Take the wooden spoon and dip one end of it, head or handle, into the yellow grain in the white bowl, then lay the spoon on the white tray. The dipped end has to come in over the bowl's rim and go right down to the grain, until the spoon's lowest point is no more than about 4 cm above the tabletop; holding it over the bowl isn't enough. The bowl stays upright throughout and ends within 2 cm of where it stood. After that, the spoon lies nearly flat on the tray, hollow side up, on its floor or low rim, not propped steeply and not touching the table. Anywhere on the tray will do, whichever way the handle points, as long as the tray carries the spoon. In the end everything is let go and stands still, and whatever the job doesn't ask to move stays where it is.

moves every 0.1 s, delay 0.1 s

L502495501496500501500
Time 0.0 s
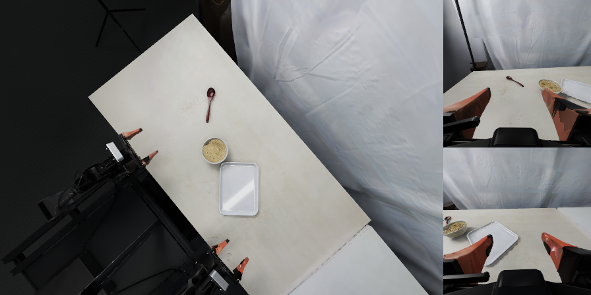C587 R515694155571525566568500426100 L425689264580512559559503419100

L504491502492499503500
L509482506486498505491
L514475510481497506491
L520474514478495506489
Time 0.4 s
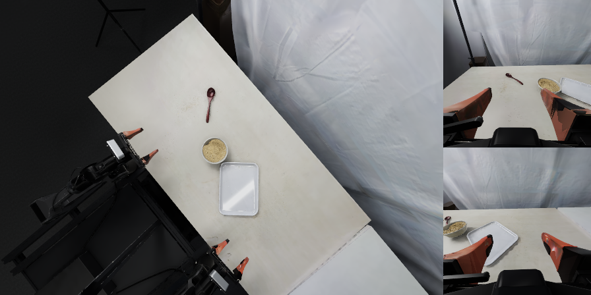C587 R515694155571525566568500426100 L427686265579523558559499420094

L524477517477493506493
L528483521477492507491
L532487523477490507493
L522492516486493505500
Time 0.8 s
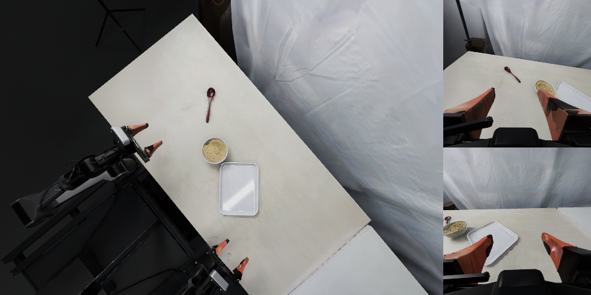C587 R515694155571525566568500426100 L437678272570547554567482428079

L523496517487493505493
L527500520487492507494
L525499518488493506500
L526502519488492505493
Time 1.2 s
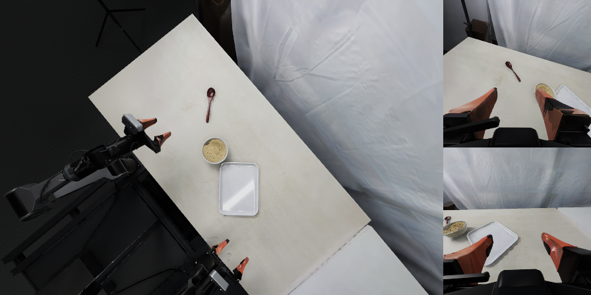C587 R515694155571525566568500426100 L444678278563558552574477436073

L529507521488492506493
L528507520489492506500
L529512521489491506494
L529515521490490507494
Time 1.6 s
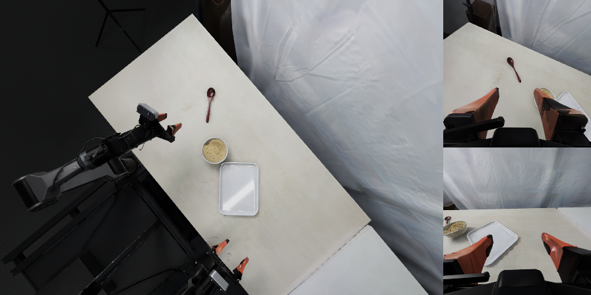C587 R515694155571525566568500426100 L453681285553570548581475447065

L530517521490490507500
L529521521491490507493
L528524520492490507493
L528526520492489507500
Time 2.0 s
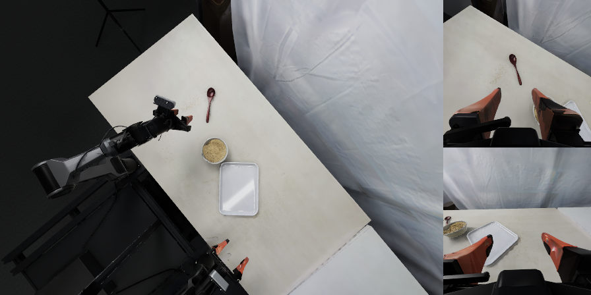C587 R515694155571525566568500426100 L463689292541579545588477459057

L519518514494492505500
L517520513495493504495
L518525513495492505495
L522530515495491506500
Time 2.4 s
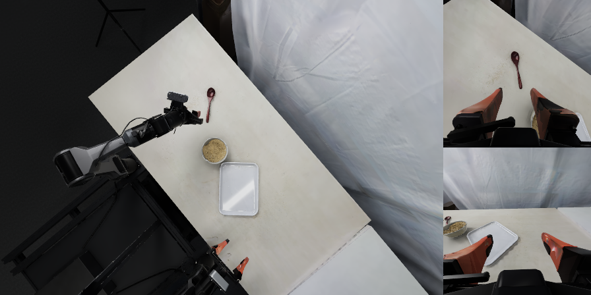C587 R515694155571525566568500426100 L471698298530586542594481471050

L516522511496493505500
L514524510497493505500
L514528511497493505500
L516532512497492505500
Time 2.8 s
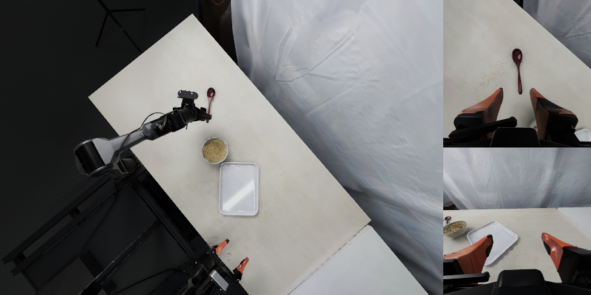C587 R515694155571525566568500426100 L476708303521589540597486480050

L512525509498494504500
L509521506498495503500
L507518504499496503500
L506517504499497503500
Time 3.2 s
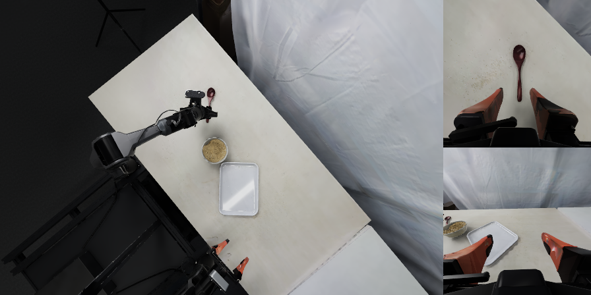C587 R515694155571525566568500426100 L479717305515591538598489486050

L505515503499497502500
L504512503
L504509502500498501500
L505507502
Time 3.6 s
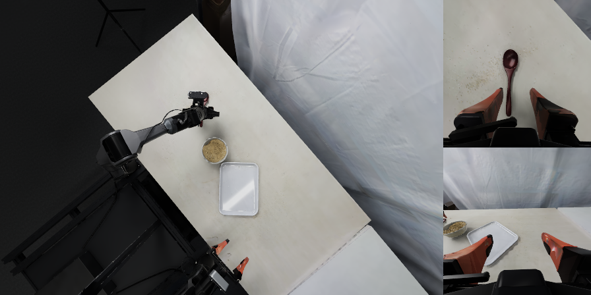C587 R515694155571525566568500426100 L480723306511592537599492489050

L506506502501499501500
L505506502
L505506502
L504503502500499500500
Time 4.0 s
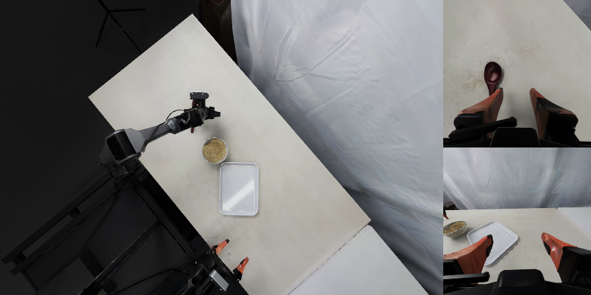C587 R515694155571525566568500426100 L480726306509592537599493491050

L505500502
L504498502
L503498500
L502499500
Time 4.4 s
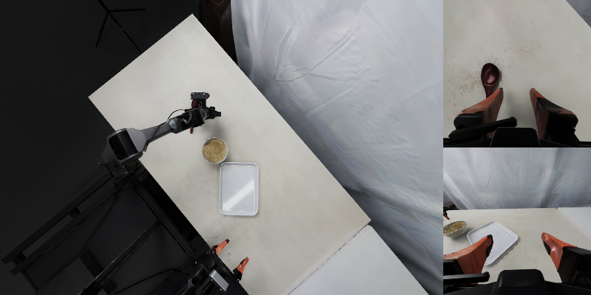C587 R515694155571525566568500426100 L481727307509592537599494491050

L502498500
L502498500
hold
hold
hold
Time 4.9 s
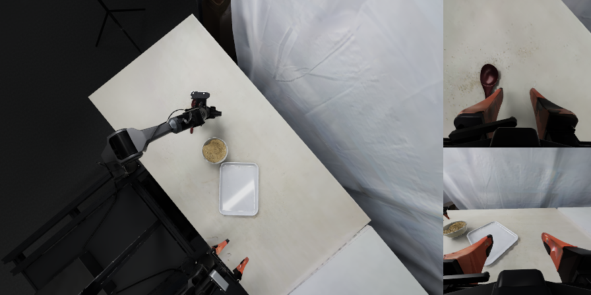C587 R515694155571525566568500426100 L482726307510592537599493491050

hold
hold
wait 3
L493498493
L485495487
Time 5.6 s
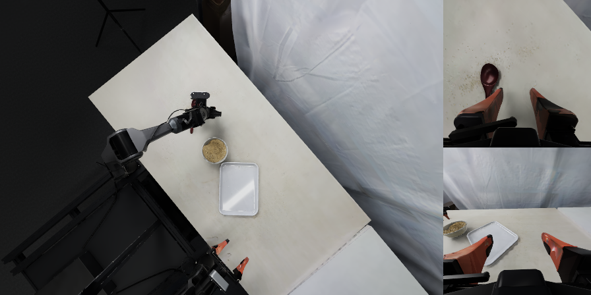C587 R515694155571525566568500426100 L481727306509592537599493492050

L475493479
L473491477
L474491478
L482493485502502498500
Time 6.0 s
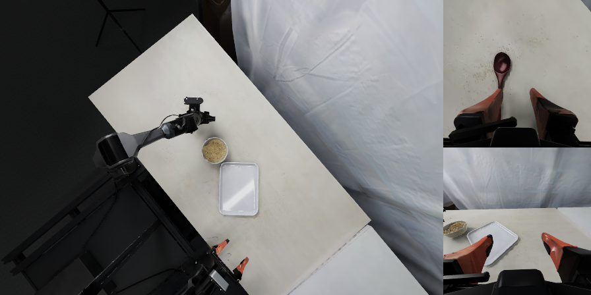C587 R515694155571525566568500426100 L473725299508593536600495492050

L486498489502502498500
L488501491
L488503491
L490502492
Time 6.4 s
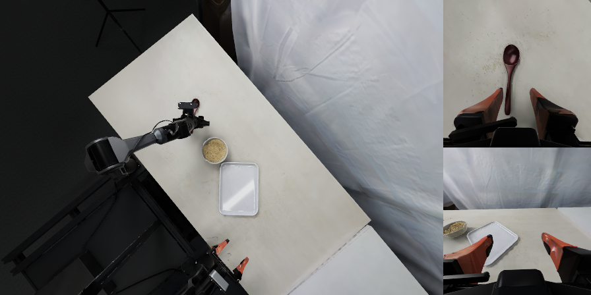C587 R515694155571525566568500426100 L467725295508593537599494492050

L492501494
L494500495
L494500495
L494501495
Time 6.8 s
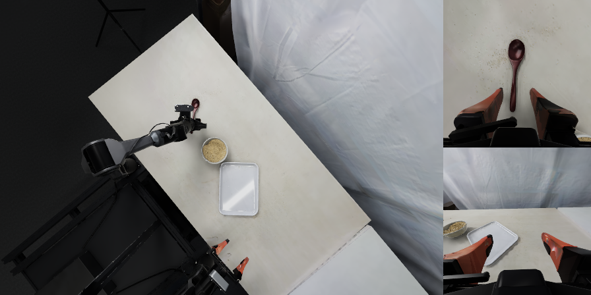C587 R515694155571525566568500426100 L464726293509592537599494492050

L494501495
L496500496
L498499498
L500498499
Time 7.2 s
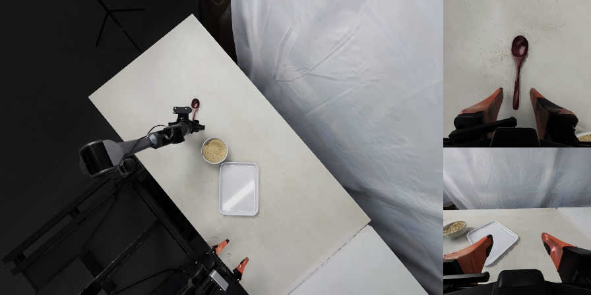C587 R515694155571525566568500426100 L462727291509592537599494492050

L500498500
L500498500
L500498500
hold
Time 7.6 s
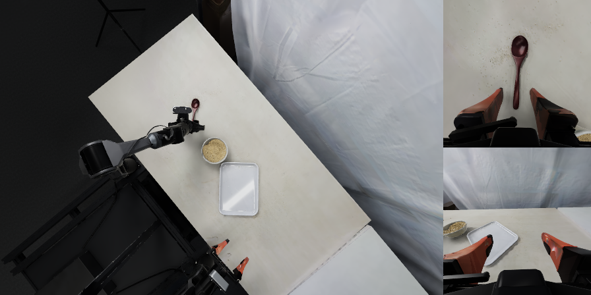C587 R515694155571525566568500426100 L462727291510592538599493491050

hold
hold
hold
hold
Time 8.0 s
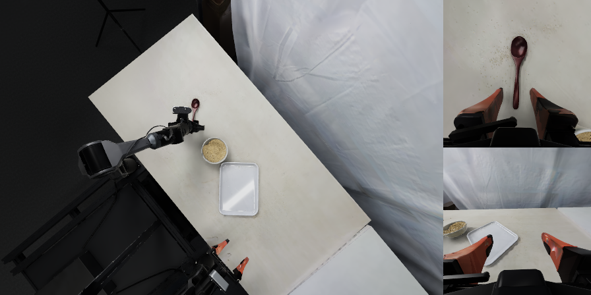C587 R515694155571525566568500426100 L463727291510592538599493491050

L501507503500501500489
L502515506500501500489
L502519507499502501486
L500522507499501501491
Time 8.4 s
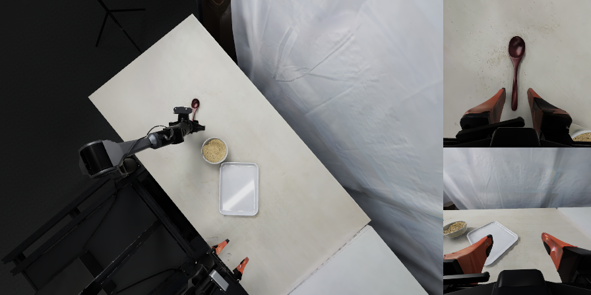C587 R515694155571525566568500426100 L464728292512592538599492489038

L499519505499500501492
L498517503
L498513503
L497510502
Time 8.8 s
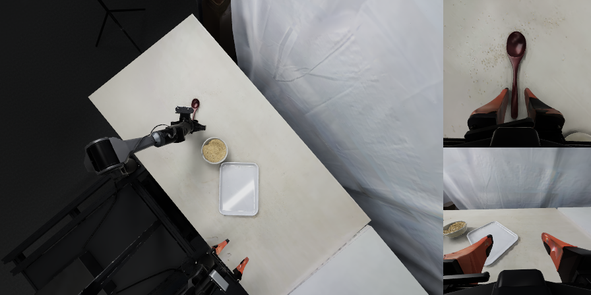C587 R515694155571525566568500426100 L464733293512592537599492488028

L497507502500499502472
L497506502500499502472
L497506501499499501486
L498505501499500501489
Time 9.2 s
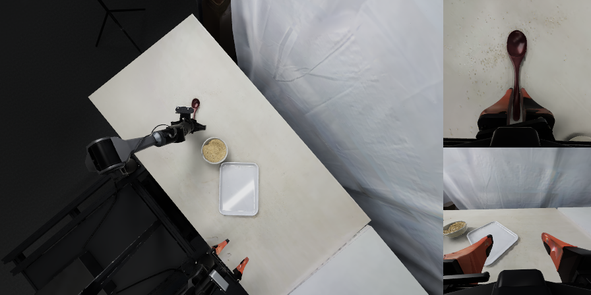C587 R515694155571525566568500426100 L464734293512592538599492488011

L497506501499500502489
L497505500499499502489
L500495499498499501490
L502484498
L512470484495500499490
L521459472493500497490
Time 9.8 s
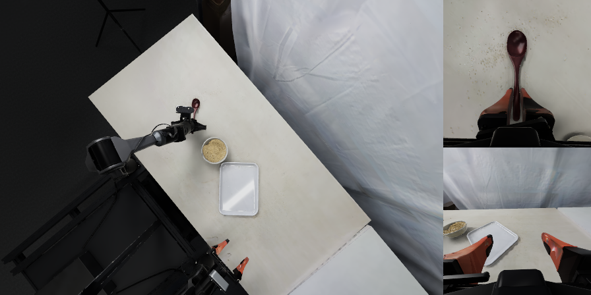C587 R515694155571525566568500426100 L464732293510593535599493489011

L526458464492502495490
L525463461492503494490
L521470462492503495490
L519473461493503496490
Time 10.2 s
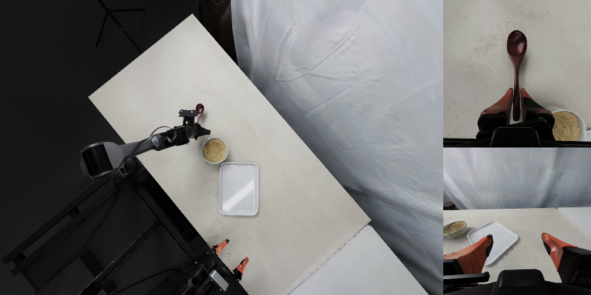C587 R515694155571525566568500426100 L471723283514595528599489489011

L519473460493503496490
L518473460493503496490
L516474458492504496490
L515475457492504496490
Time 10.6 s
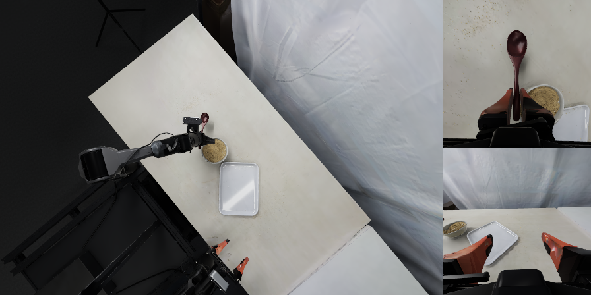C587 R515694155571525566568500426100 L477717271517597520598486487011

L514476457492504496490
L512476456492504496490
L510476455492505496490
L508478458492504497490
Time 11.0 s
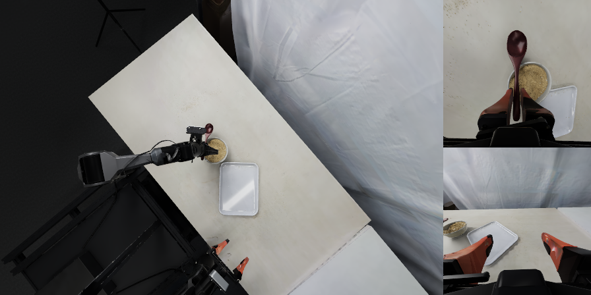C587 R515694155571525566568500426100 L481712256520598509597482484011

L506481468494503497490
L504484473495503497490
L503486475496502497490
L503487476496502498490
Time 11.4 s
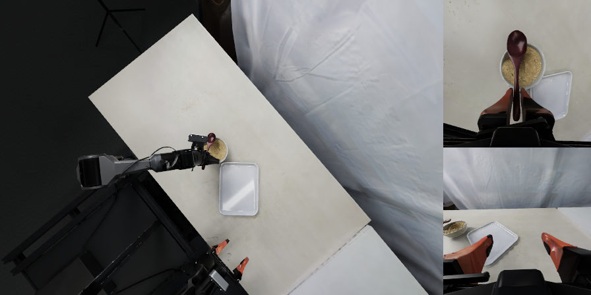C587 R515694155571525566568500426100 L482710248520598504596481482011

L503488478496502498490
L503488482497502497490
L502489484497501497490
L502489485497501498490
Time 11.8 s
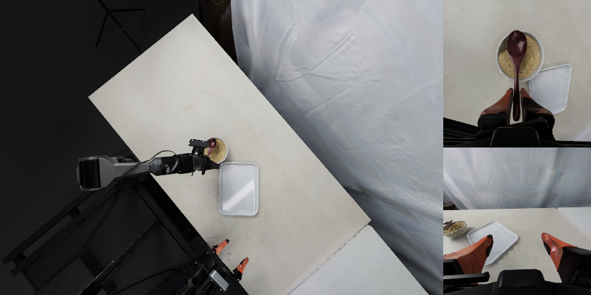C587 R515694155571525566568500426100 L483709243520598500596480481011

L502489486497501498490
L502489486497501497490
L502489487498501497490
L502489490
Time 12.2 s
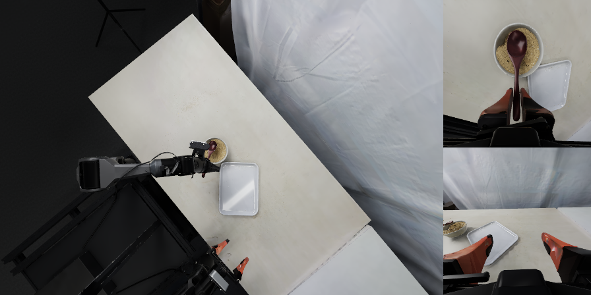C587 R515694155571525566568500426100 L483709240520598498596480480011

L502490493
L502490495
L502489495
L502489495
L502490495
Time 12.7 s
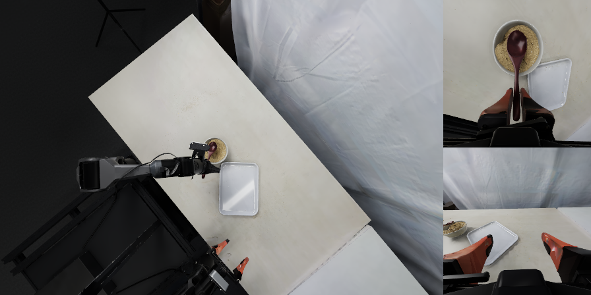C587 R515694155571525566568500426100 L483709239521598497596479480011

L502491496
L501494497
L500497498
hold
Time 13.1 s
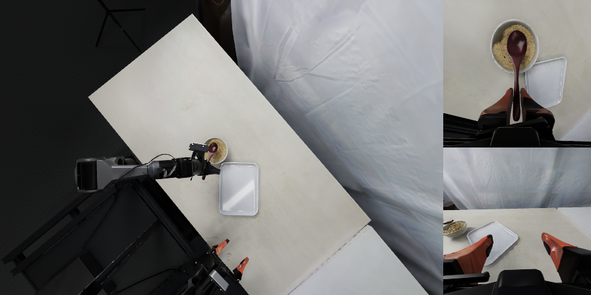C587 R515694155571525566568500426100 L484706238523597497595477480011

hold
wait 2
L503508502497501501490
L505514503494502502490
L507518503493503502490
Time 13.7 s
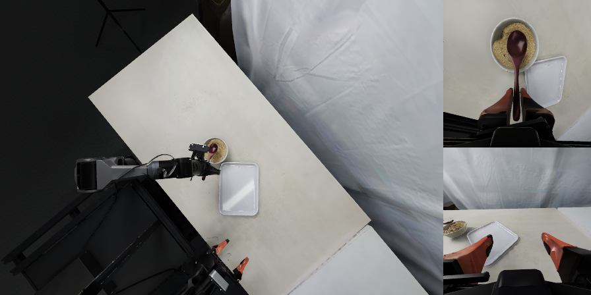C587 R515694155571525566568500426100 L484707237522597494595477480011

L505515504496502502490
L504514504
L504513504499500500490
L504514504
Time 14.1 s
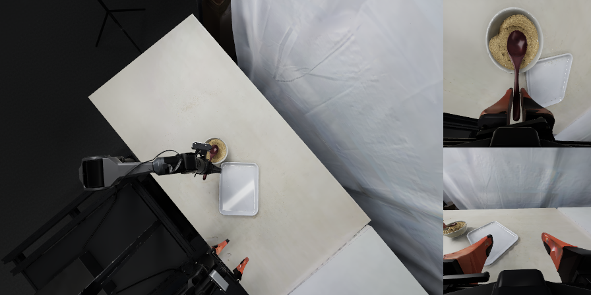C587 R515694155571525566568500426100 L485710237521597489595477480011

L503515505499500500490
L501516504499501501490
L501516504
L501515504499500501490
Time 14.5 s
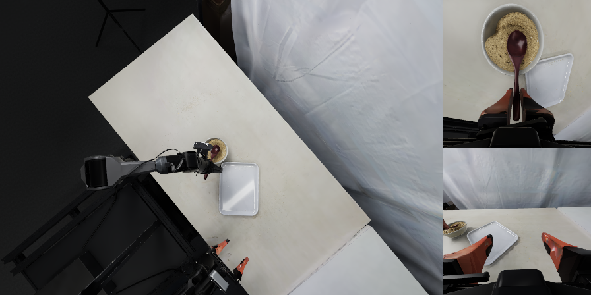C587 R515694155571525566568500426100 L485713237521597488595477480011

L500512504
L500509504
L499508504
L499508504
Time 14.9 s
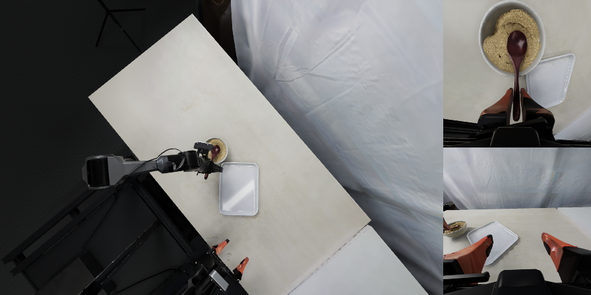C587 R515694155571525566568500426100 L486714237521597487595477480011

L499508504
L499506503
L499505502
L499503501
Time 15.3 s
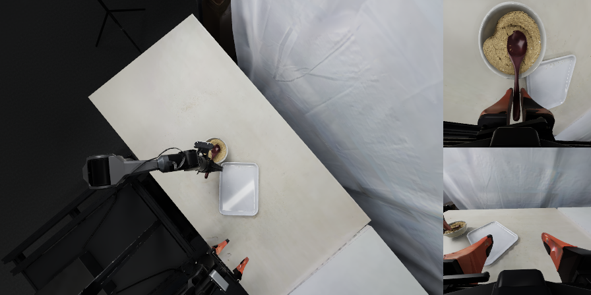C587 R515694155571525566568500426100 L486715238521597487595477480011

L499502501
L499502500
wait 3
L501490497502502499490
L504479494504504498490
L515473487509509498490
L526469481515514497490
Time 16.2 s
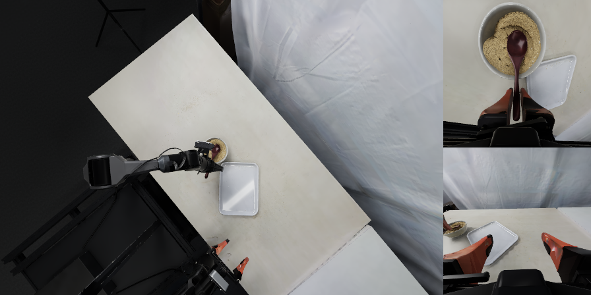C587 R515694155571525566568500426100 L487713237520597489595478476011

L523476485513511497490
L524490484513510497490
L528499483515510498490
L527500484514509498490
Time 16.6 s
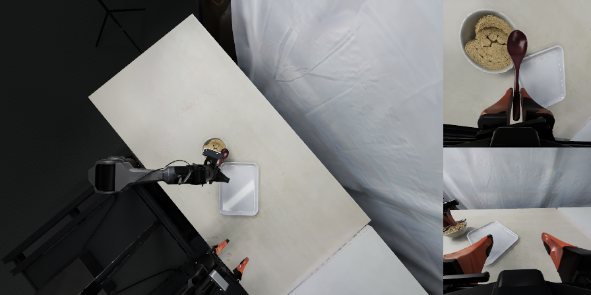C587 R515694155571525566568500426100 L494710231521598499591480463011

L527504481513509497490
L528507478513510496490
L530509477514510496490
L529512475514510495490
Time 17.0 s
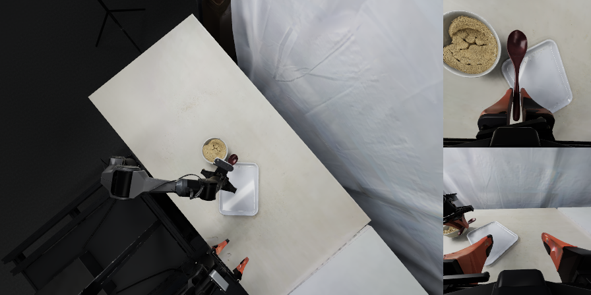C587 R515694155571525566568500426100 L503715224521597510586486450011

L527514474513509494490
L525514475512509494490
L522508481508507494490
L518506484506506494490
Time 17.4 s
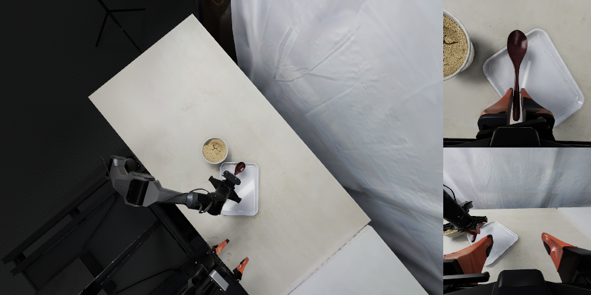C587 R515694155571525566568500426100 L509724216524595521580493440011

L515505486504504494490
L514504488504504494490
L513503488503504495490
L512500489503504495490
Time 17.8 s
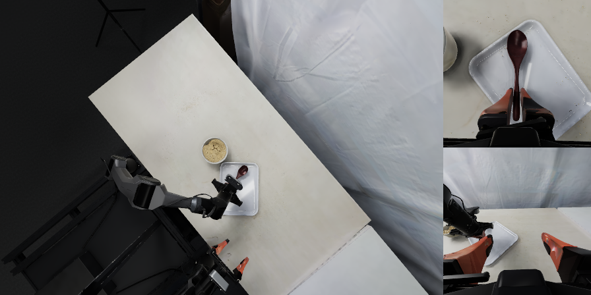C587 R515694155571525566568500426100 L512731213526593525577495436011

L511497490502503495490
L511495491502503495490
L511495491502503495490
L511495491502503495490
